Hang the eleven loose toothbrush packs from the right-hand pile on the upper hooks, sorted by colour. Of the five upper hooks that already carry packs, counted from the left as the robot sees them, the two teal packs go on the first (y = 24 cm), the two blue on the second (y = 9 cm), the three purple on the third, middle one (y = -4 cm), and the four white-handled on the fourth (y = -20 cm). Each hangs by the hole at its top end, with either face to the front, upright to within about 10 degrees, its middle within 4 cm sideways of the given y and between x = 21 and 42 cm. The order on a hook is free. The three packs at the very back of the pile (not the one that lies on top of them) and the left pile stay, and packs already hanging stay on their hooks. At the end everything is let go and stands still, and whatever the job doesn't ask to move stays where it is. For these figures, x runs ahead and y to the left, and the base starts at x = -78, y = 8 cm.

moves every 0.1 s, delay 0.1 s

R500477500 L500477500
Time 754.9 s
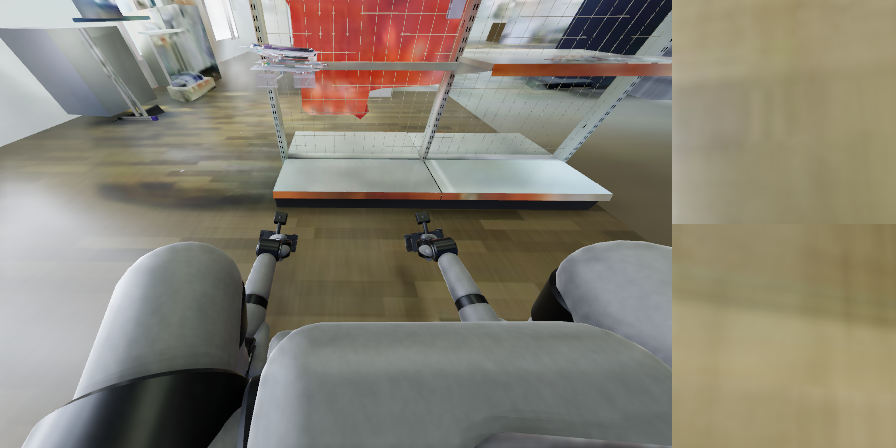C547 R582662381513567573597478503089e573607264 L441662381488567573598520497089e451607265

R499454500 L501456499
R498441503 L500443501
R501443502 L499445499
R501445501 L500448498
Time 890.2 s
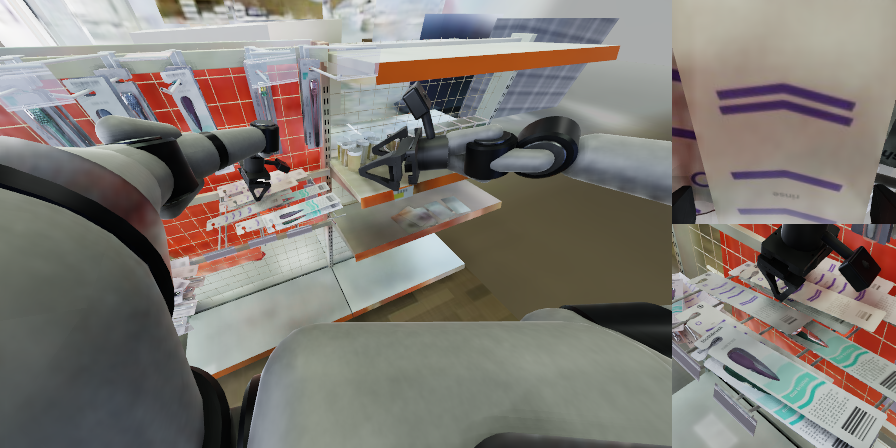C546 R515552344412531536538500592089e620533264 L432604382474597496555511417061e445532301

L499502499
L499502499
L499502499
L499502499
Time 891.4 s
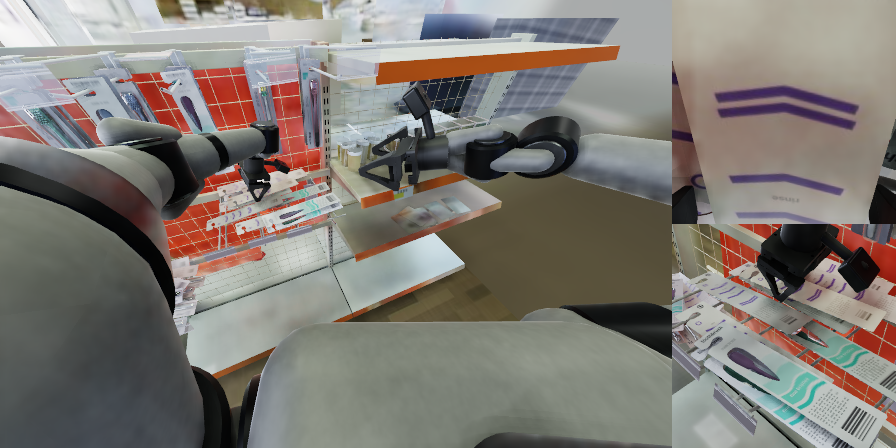C546 R515552344412531536538500592089e620533264 L432604382474597496555511417059e445533301

L501501500500500500493
hold
hold
hold
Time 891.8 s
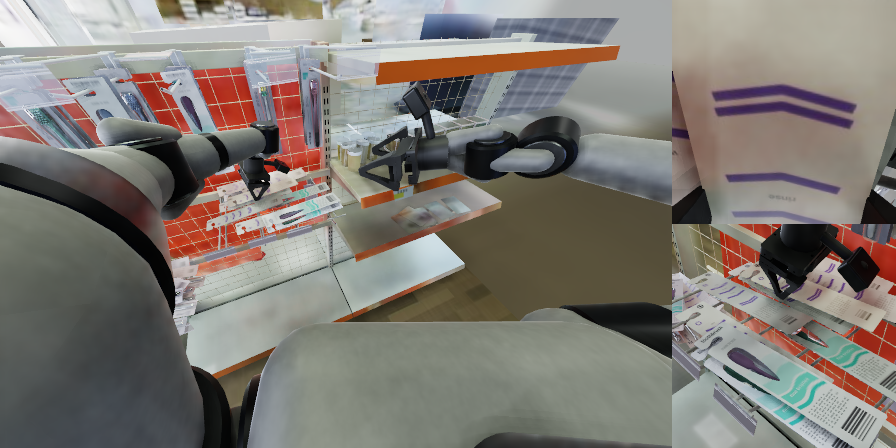C546 R515552344412531536538500592089e620533264 L432604382474597496555511417050e445533301

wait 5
L500502500500501500500
L499503500499502500500
L500503500
L500503500
L500502500
L499502500
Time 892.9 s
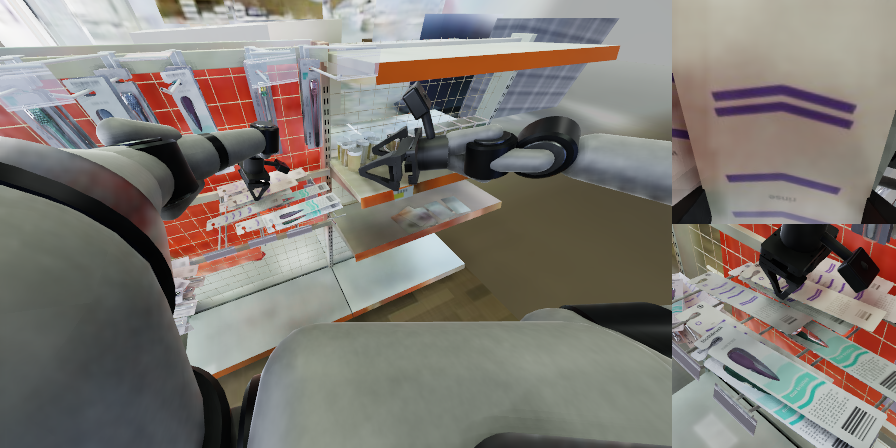C546 R515552344412531536538500592089e620533264 L432604382474596496555511417050e445533301

L499502500
L499502500
L500502500
hold
L500502500
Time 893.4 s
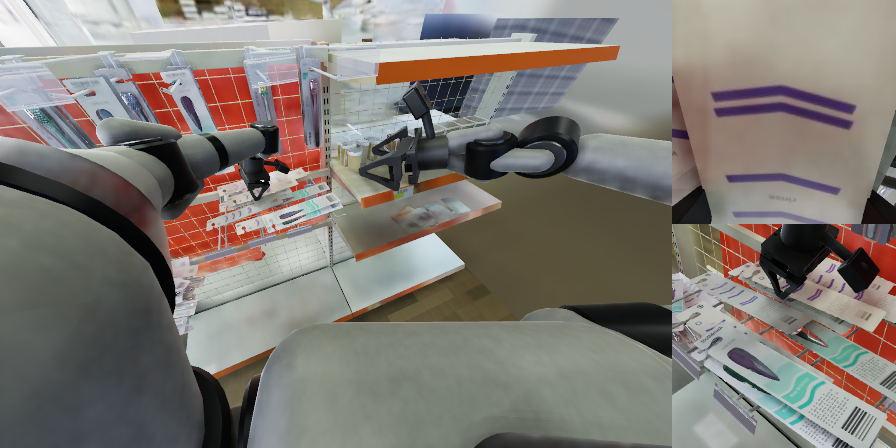C546 R515552344412531536538500592089e620533264 L432604382474596496554511417050e445533301

hold
hold
hold
R500498497501498504500 L500496500500500500495
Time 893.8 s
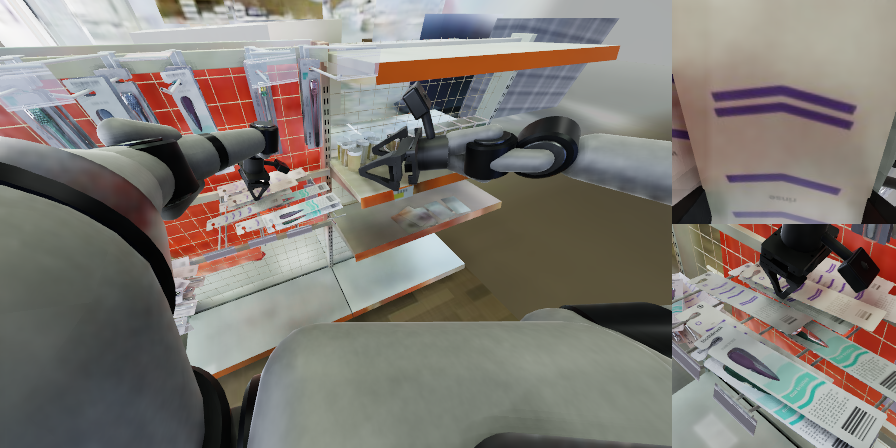C546 R515552344412531536538500592089e620533264 L432604382474596496554511417050e445533301

R500494494502497508500 L500490500500500500495
R500493491503496511500 L502486494500500500493
R499494490504496510500 L505483489
R499495489503496510500 L507479483
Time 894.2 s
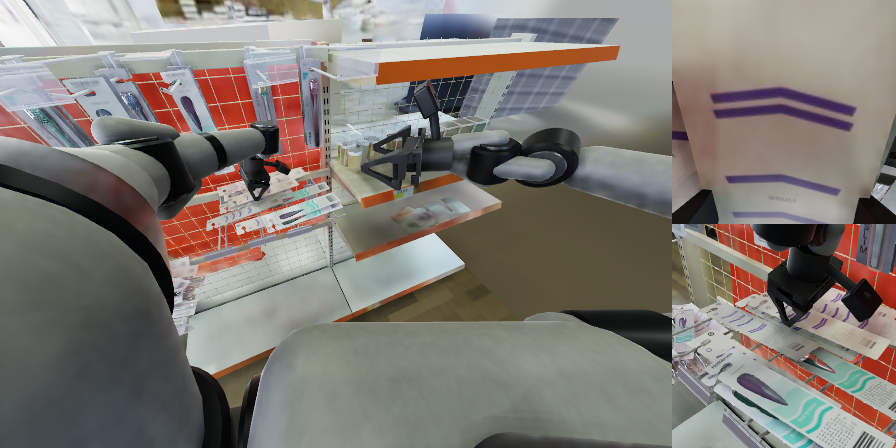C546 R516549343409521535536502593089e621537262 L433604380474596495553510416045e443531299

R499494489503495510500 L507475479
R500494489503495510500 L509470478503501503507
R499495490503496510500 L509467478504504505500
R499499493502497506500 L505474488504503504500e496476487
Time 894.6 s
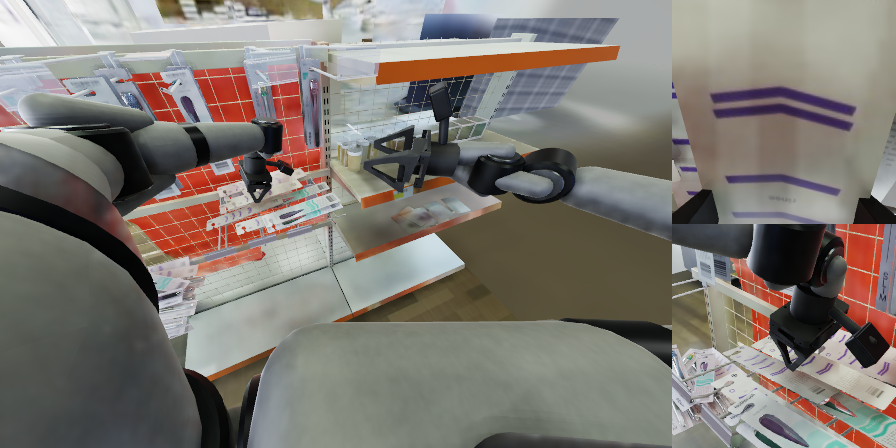C546 R516546339405506531531502595089e622542259 L438597371472596496551511414045e438525294

R499499492502497506500 L503475496505506507500e501477490
R499495490503496508500 L503471500506510512500
R499496489503496510500 L510468500507513513500
R499496489503496510500 L509466502508513513500
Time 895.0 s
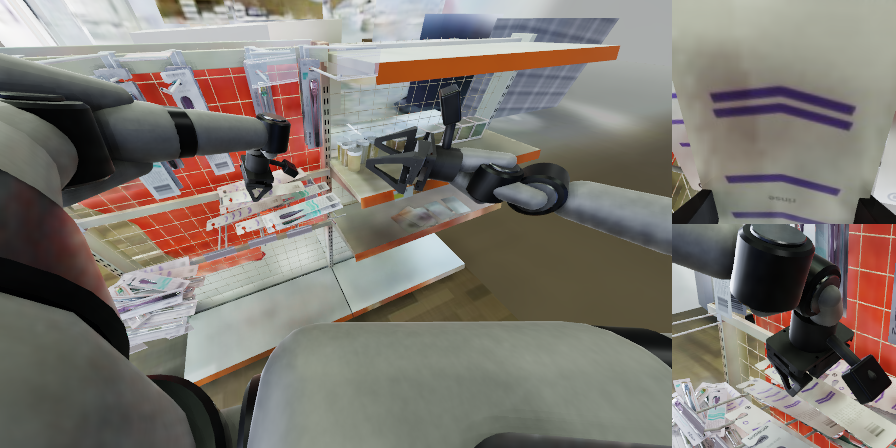C546 R516543337404495528528503596089e622545257 L441591367462593502539518410045e437517290

R499496488503495510500 L507469500508513513500
R499495488504495510500 L504470499508513513500
R499496488504495509500e501498503 L505470498508513513500
R498497488503495509500e501496505 L506470498507513513500
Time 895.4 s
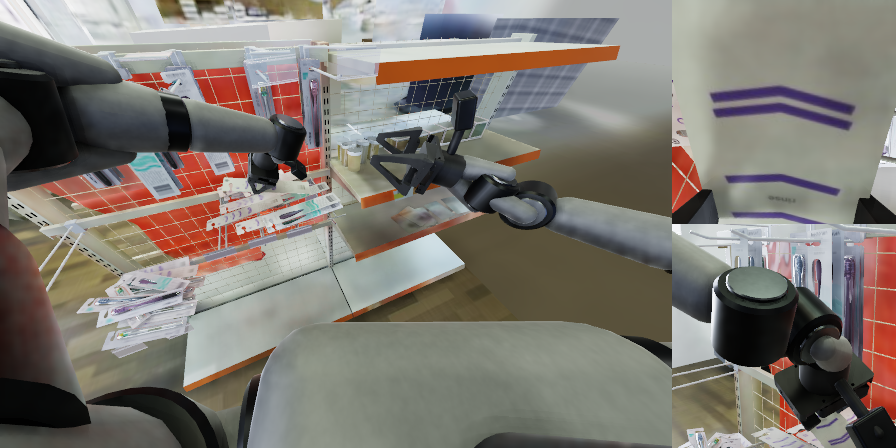C546 R517541334405479524524503597089e622547257 L444582365449584517516529406045e438510286

R497489487505495509500 L506471498508513513500
R498487487506495510500 L506472498508514513500
R497494487504495509500 L507473496508513513500
R499497489502496510500 L507472495508513513500
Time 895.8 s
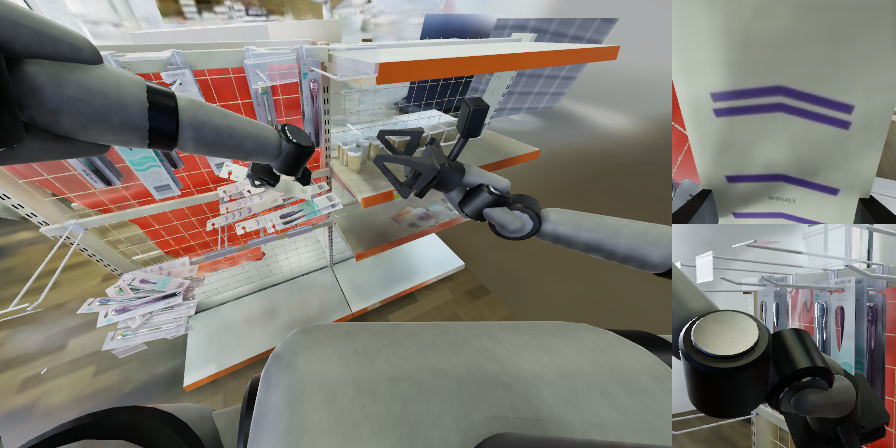C546 R517537330408465517518500598089e622546259 L447575363440572533491536407045e439504281

R499498493501497506500 L508472495508513513500
R498501496e500492506 L508473496508513513500
R499501497e501491505 L509474495509513513500
R497496495 L511475495509514513500
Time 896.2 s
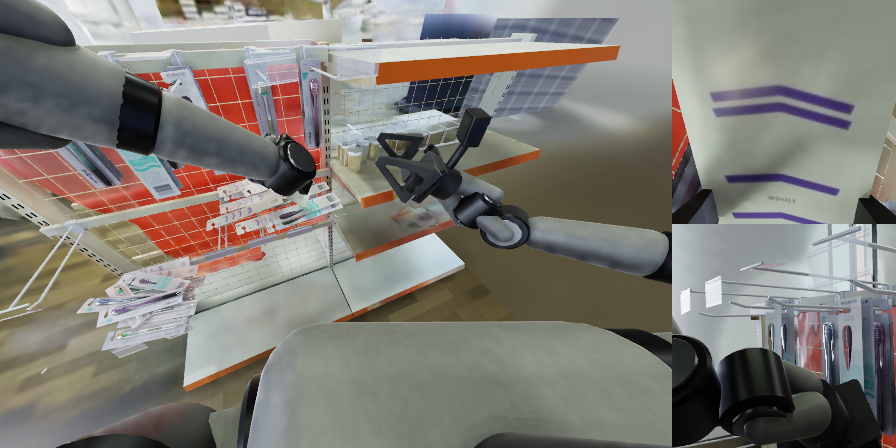C546 R517538330410459517517503599089e622545261 L449568360435558549468538413045e441498276

R497495494503498500500 L514476495508514513500
R498498495 L513476495509513513500
R499500497 L514477495509513513500
R499500498 L515479495508513513500
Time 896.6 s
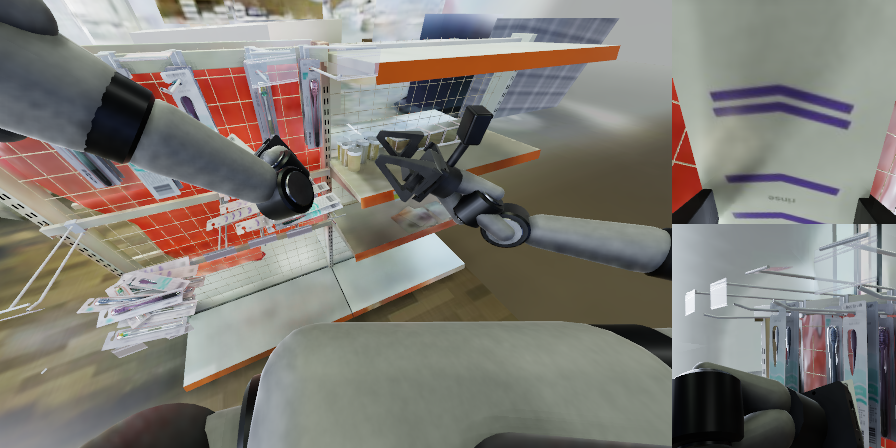C546 R517537329410459515516501599089e622544261 L453563357436541565446536424045e445493273

L516479495509513513500
L517480495509513513500
L518482496509513513500
L519483497509513514500
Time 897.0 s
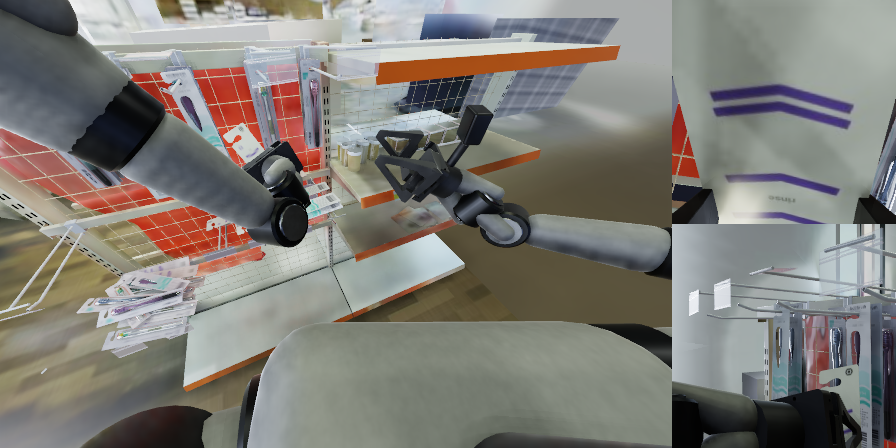C546 R516536329410459514515500599089e622544261 L458558355443523579427530439045e449490272

L516487495508511513500
L509493493507509514500e466522497
L508492495508508513500
L510490499509508513500
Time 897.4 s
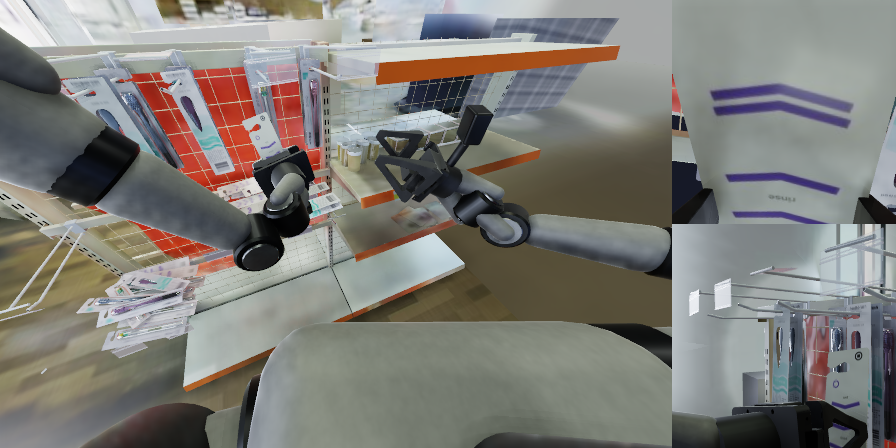C546 R516536329410459514515500599089e622544261 L466554353456503590412519457045e442495272

L513488500509509514500e491508499
L512489500508508514500e491507498
L506478502506505509500
L503471503505503505500
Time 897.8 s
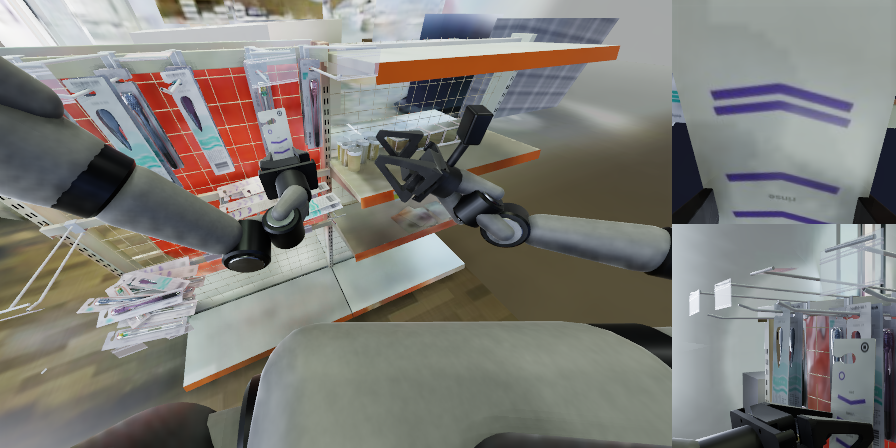C546 R516536329410459514515500599089e622544261 L471551353469487594405505469045e438498272

L502473501504502502500e488497480
L503478500e483503480
L499482499
L498483499
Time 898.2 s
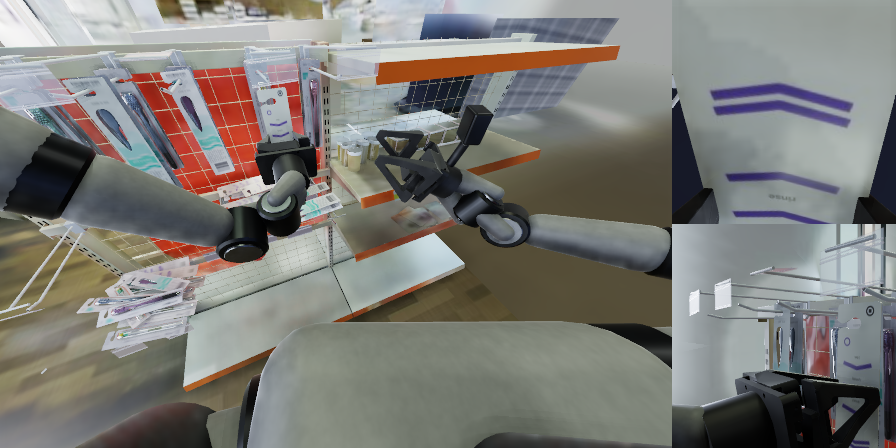C546 R516536329410459514515500599089e622544261 L472543354471483594404502471045e435497266

L500485500
L502484500e488506488
L502485500e485508488
L499489499
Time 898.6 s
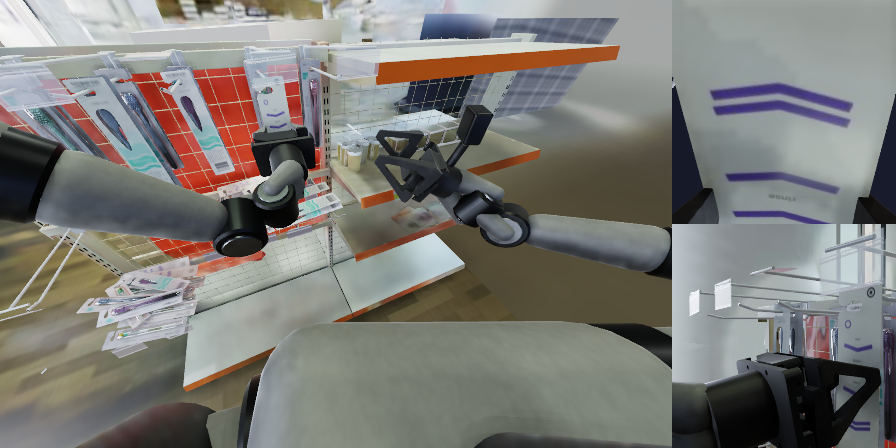C546 R516536329410459514515500599089e622544261 L472538354471482594404502471045e432498262

L499490499
L503486499
L503487499
L502490499e494504494
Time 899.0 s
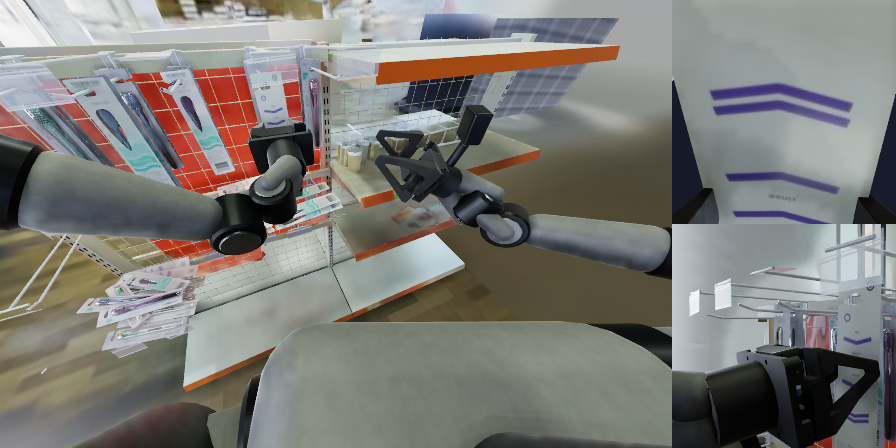C546 R516536329410459514515500599089e622544261 L471537354470483594405502470045e430499260

L502493499e495504496
L501496498
L501496498
L502496498
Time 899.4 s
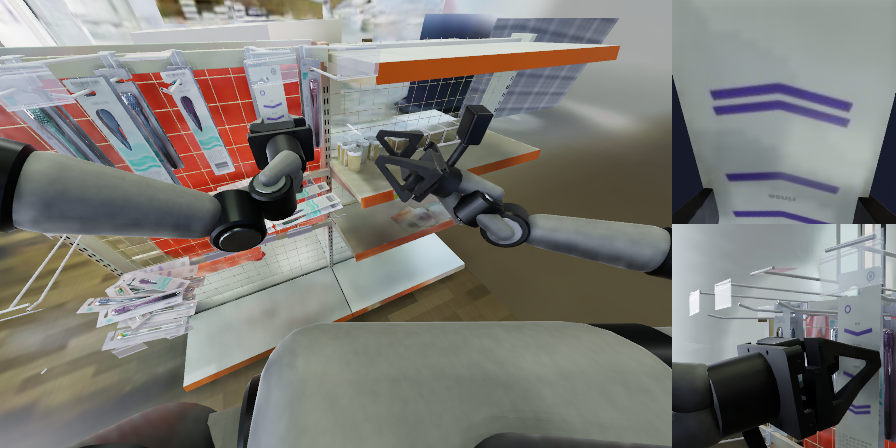C546 R516536329410459514515500599089e622544261 L471535355470483594405502470045e429499259

L502496499
L501496499
L501497500
hold
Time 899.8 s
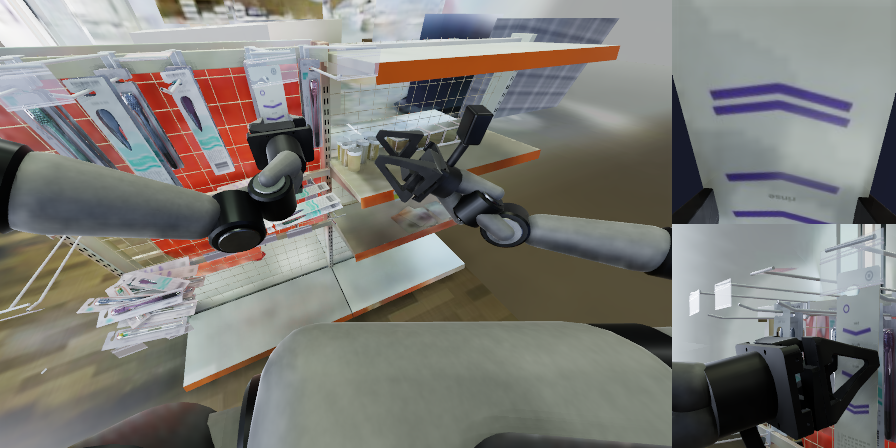C546 R516536329410459514515500599089e622544261 L471535354471482594404502471045e429499258

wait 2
L500501504499501501500
L499501508499501502500
L497500509
L494501509
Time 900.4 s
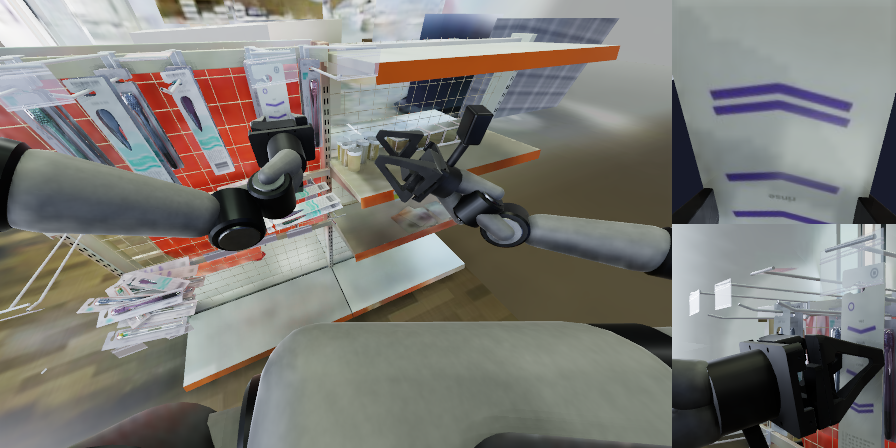C546 R516536329410459514515500599089e622544261 L472534355473482595404502472045e429499258

L496501507
L498504507e495507504
L499505508e495508506
L496507507
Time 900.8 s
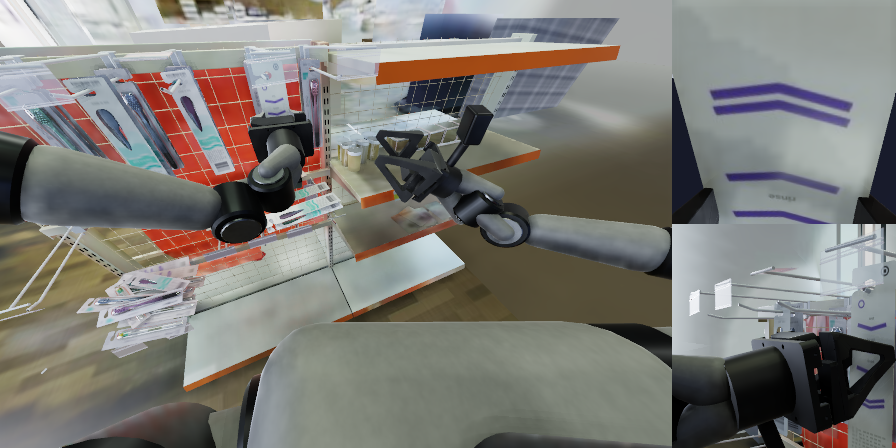C546 R516536329410459514515500599089e622544261 L471534358473482595404501473045e428500259

L496505504
L498502502
hold
hold
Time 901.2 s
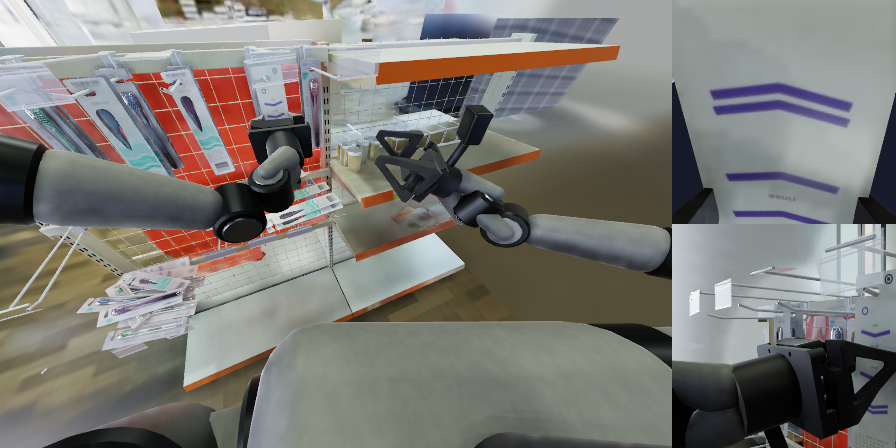C546 R516536329410459514515500599089e622544261 L470536359472483594404501472045e428501261

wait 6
R499506505498503493500 L500501501
R499511510496505486500 L499501502499500500500
R501511514495506484500 L498503508
R501508514496506484500 L497505514
R501508513497506486500 L491507524
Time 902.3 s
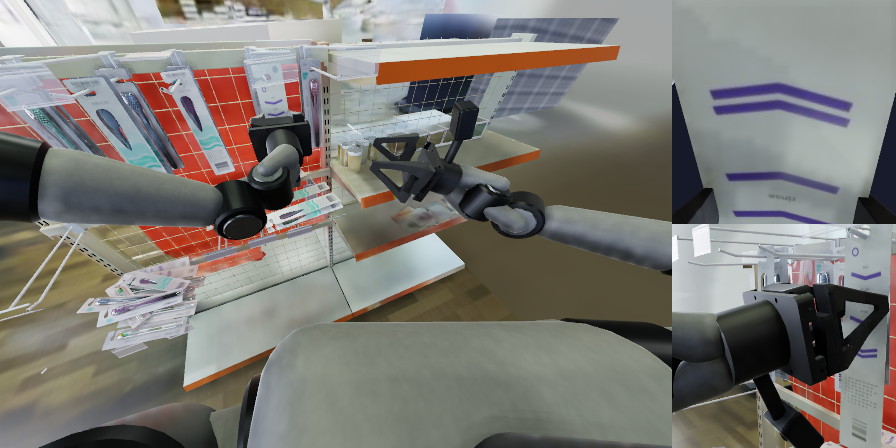C546 R515542332405477519519503598089e623544258 L469536362472482594404501472045e428502262

R501506512497506487500 L489505530501500500500
R501507511497505489500 L488504529
R502506511498505489500 L489504529501500500500
R502508512497506488500 L489503531502501500500
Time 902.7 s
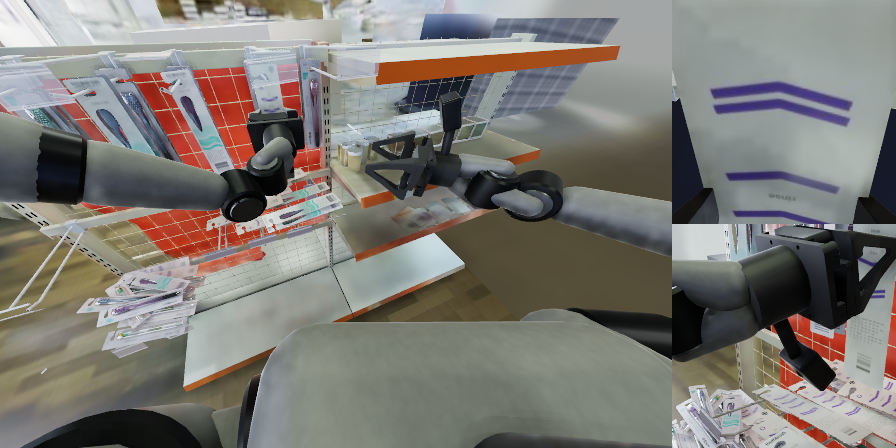C546 R515545335403496525525503597089e623542258 L465537373472481594404499471045e428505268

R502506512497505490500 L490504526
R502504512497505490500 L492504522
R502506511497505490500e497495505 L494503521501500499500
R502504510498504491500e497497505 L494503519
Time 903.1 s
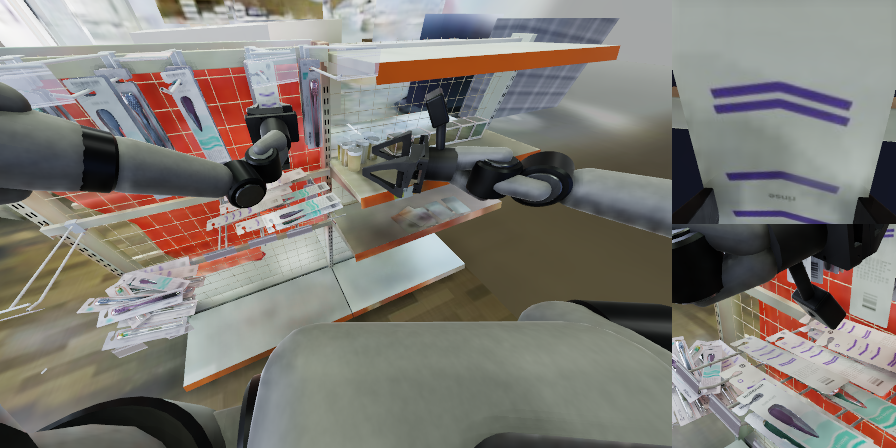C546 R515548338405511530530501595089e622538260 L460537384473478594404499472045e429508273

R503509509496504494500 L495503514
R502511508495504494500 L497502511
R502505507497504495500 L497502509
R502502508498503495500 L497503508501500500500
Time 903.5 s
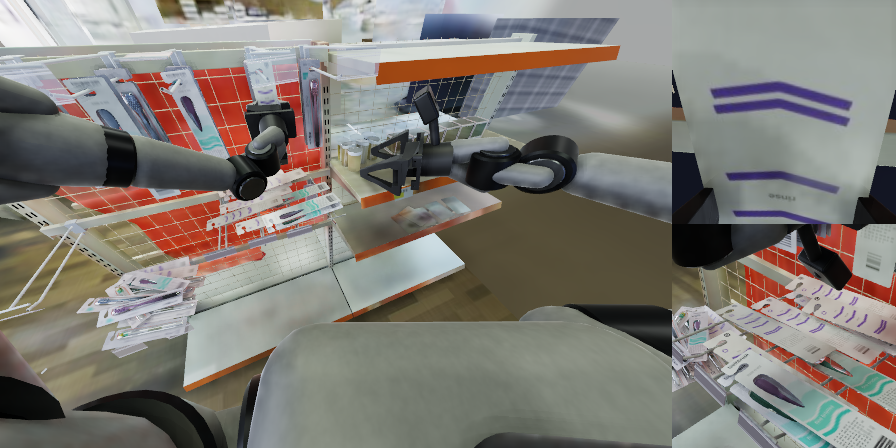C546 R515551341408522533534502594089e621536262 L458537389472478593404499472045e430510277

R502502507498503495500 L498502508
R502502507499503495500e497500504 L499502507
R502502506499503496500e498502503 L500500506
R503507506497503497500 L499501507
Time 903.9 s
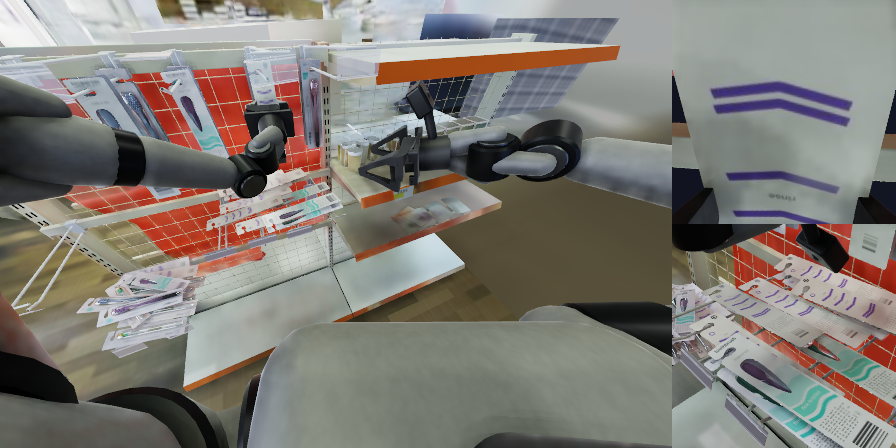C546 R514550342410528534535499594089e620533263 L457538392472477593404498471045e431511279

R503508504497503497500 L499502504
R503502504498502499500 L500502501
R503501504 L501502500
R502501503 L501502500
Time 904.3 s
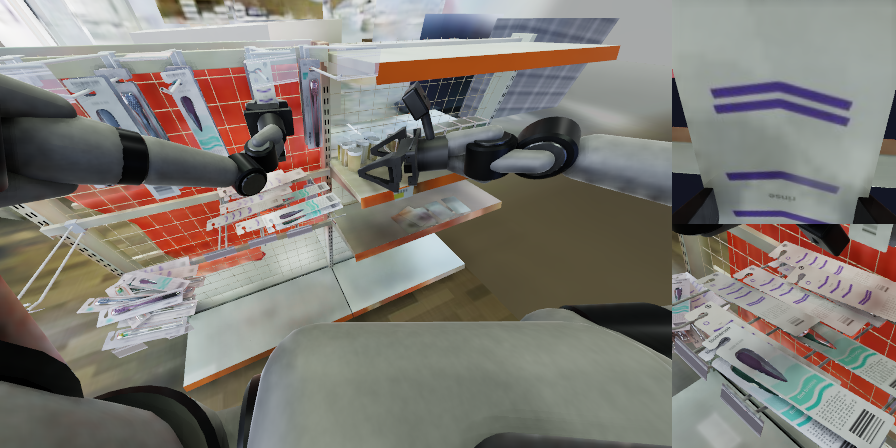C546 R515552343412531535537499593089e620533264 L456538394473476593404499471045e431512279

R502501502 L501502500
R502501501
R501500502
hold
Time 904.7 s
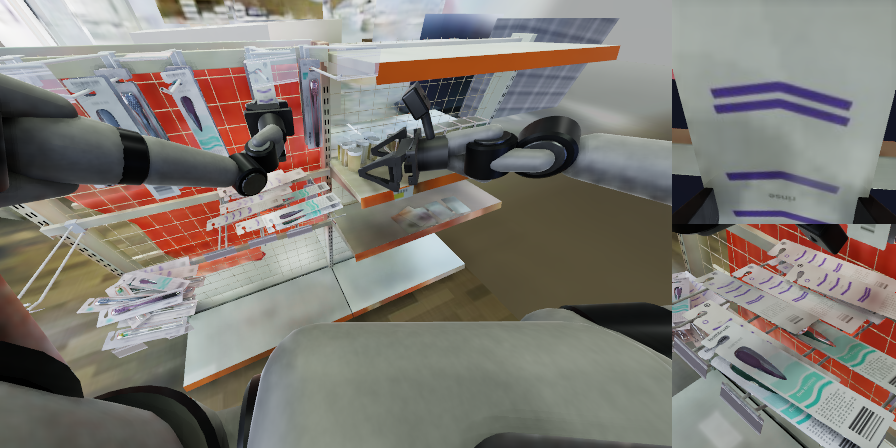C546 R515552343412532535537500593089e620533264 L456538394472477593404499471045e431512279

hold
hold
hold
L500501500500500500518
L500501500500500500518
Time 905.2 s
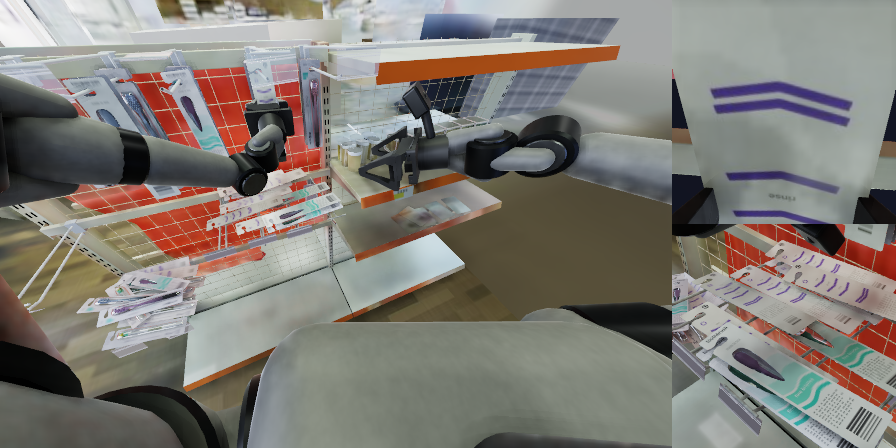C546 R515552343412531535537501593089e620533264 L456538394472477593404499471048e431512279

L500500500500500500511
hold
hold
hold
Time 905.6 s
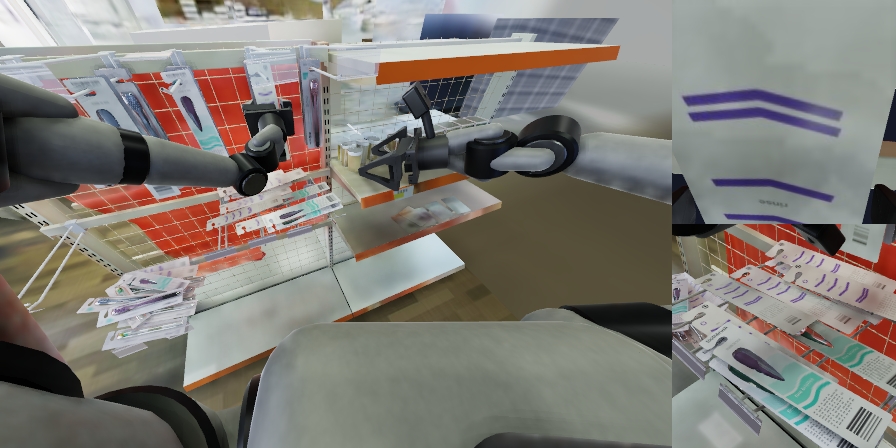C546 R515552343412532535537501593089e620533264 L456538394472477593404499471062e431512279

L504504486500500499500
L508508472499499498500
L506507478
L496505486499495494500
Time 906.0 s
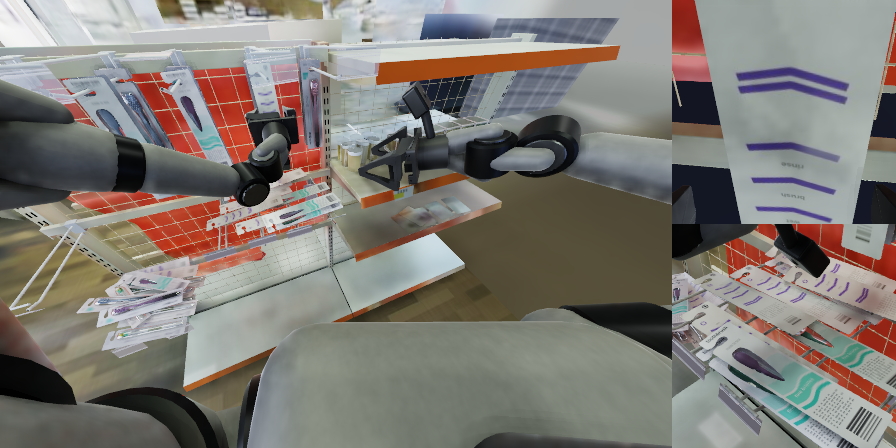C546 R515552343412532535537501593089e620533264 L460542388473480594404501472062e430511278

L491509484497491488500
L493517483494490485500
L492519486493490484500
L488520488493490484500
